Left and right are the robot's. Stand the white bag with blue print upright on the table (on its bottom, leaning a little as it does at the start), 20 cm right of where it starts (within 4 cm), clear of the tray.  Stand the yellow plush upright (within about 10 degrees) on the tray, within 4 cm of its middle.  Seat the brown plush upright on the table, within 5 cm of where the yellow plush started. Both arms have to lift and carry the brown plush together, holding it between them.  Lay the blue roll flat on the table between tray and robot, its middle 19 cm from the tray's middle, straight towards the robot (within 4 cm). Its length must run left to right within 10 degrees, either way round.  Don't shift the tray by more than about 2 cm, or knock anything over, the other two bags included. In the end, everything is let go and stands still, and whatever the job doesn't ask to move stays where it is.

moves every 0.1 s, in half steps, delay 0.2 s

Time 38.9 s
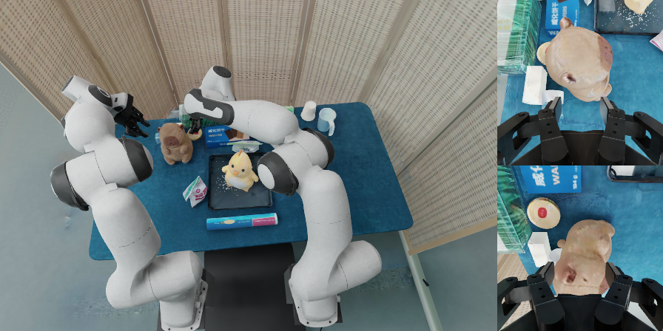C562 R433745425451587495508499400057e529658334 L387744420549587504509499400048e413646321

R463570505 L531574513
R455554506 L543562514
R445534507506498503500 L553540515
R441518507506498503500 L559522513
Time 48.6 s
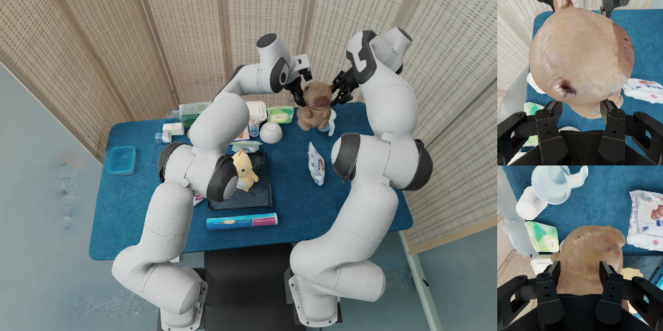C562 R580718440453588500503502400048e576644326 L552716438548588506509502400048e465660328

R451490484495488508500 L551498489497502494500
R451492484495488508500 L549498488497502494500
R451492484495488508500 L549498488497502494500
R451492484495488508500 L549498488497502494500
R451492484493488507500 L549498488497502494500
R451492484493488507500 L549498488497502494500
R451492484495488508500 L549498488497502494500
R451490484495488508500 L549498488497502494500
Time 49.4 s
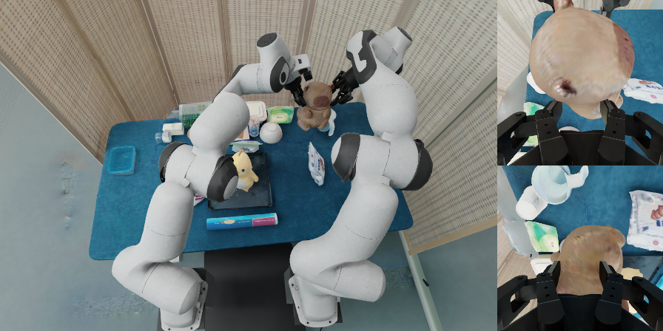C562 R580718440453588500504502400048e576644327 L552716438547588506510502400048e466660329

R451490484495488508500 L551498489497502494500
R451500484496488504500 L551510489497502492500
R451510484496488500500 L551522489497502488500
R451532484496488498500 L551546489499502486500
R451554484498490496500 L549568488500502482500
R449576483498490498500 L547588488500502482500
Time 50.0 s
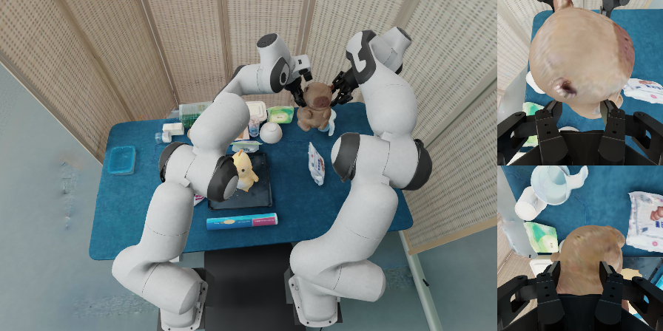C562 R581719440454589499504501400048e576645327 L553717438548588506510501400048e466660329

R447588481498490500500 L547598486499502484500
R448584479498490502500 L547590486499502486500
R450586479498490502500 L550588484499502488500
R452586480500492504500 L549586486499502488500
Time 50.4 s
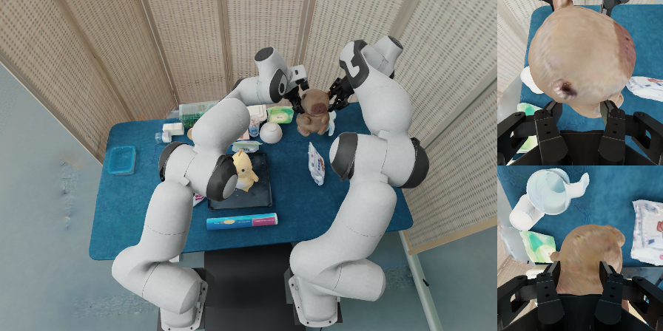C562 R581730441457590499505501400048e576646329 L552730438550586507510502401048e465661330

R452580480500492504500 L549582486499504488500
R449584481500492504500 L549584488499504488500
R449588483499492506500 L547586490499504488500
R447566485499492506500 L547564492499502488500
